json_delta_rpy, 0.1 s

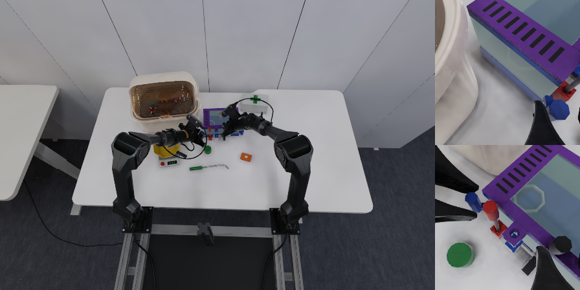R 421 -65 121, 42 48 -77, 74 -68 -2, 31. L 401 62 78, 52 -48 -71, -67 -74 0, 33. Camera -175 -42 1079, 45 2 -89, 1 -100 -2

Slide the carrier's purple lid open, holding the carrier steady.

{"right": {"position": {"x": 0.4, "y": 0.6, "z": -0.9}, "grip": 0.32}, "left": {"position": {"x": 0.7, "y": -0.3, "z": -0.7}, "grip": 0.34}}
